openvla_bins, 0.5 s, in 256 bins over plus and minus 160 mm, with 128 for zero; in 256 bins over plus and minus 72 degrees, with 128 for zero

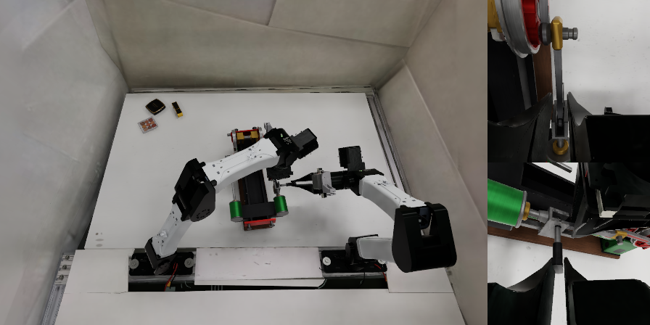R 170 70 912, -97 11 21, -11 -99 1, 11. L 104 46 927, -5 13 99, 99 -11 6, 17. Camera 953, 0 -51 -86

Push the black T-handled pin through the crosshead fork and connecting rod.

128 128 128 128 128 128 0 128 128 128 128 128 128 12
